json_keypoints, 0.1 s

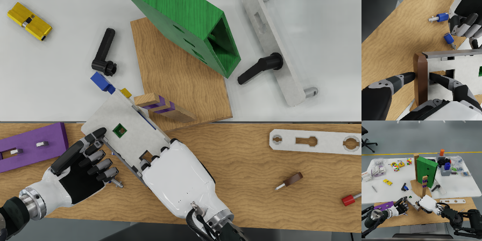R 265 23 113, 8 38 -92, 59 73 35, 18, tips -3 117 203, -4 155 208, -13 120 143, -34 125 144, -52 130 146. L 330 132 118, 83 -55 -1, 3 6 -100, 27, tips 11 112 206, 12 159 211, 20 119 144, 41 125 145, 59 131 146. Camera 317 -162 859, 6 22 -97, 12 -97 -21
{"right": {"points": [255.9, -22.3, 223.5, 254.1, 9.3, 106.2, 276.6, 37.0, 119.5], "thumb": [-3.1, 116.6, 203.0], "index": [-3.8, 155.4, 208.3], "middle": [-12.8, 120.2, 143.4], "ring": [-33.8, 124.5, 144.4], "little": [-51.9, 130.4, 146.2]}, "left": {"points": [229.7, 198.5, 119.5, 330.3, 133.4, 95.0, 329.0, 130.6, 141.5], "thumb": [10.7, 111.7, 205.8], "index": [12.3, 159.0, 210.7], "middle": [20.2, 119.3, 143.9], "ring": [40.6, 125.4, 144.9], "little": [58.5, 130.7, 145.6]}}

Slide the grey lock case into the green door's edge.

{"right": {"points": [255.9, -22.1, 223.5, 248.6, 2.9, 103.0, 282.2, 44.1, 122.9], "thumb": [-3.0, 111.7, 204.1], "index": [-4.0, 160.0, 210.3]}, "left": {"points": [229.3, 198.5, 119.3, 329.5, 132.6, 107.8, 329.0, 131.4, 127.7], "thumb": [10.7, 111.3, 205.9], "index": [12.3, 159.1, 210.7], "middle": [20.2, 119.3, 143.8]}}
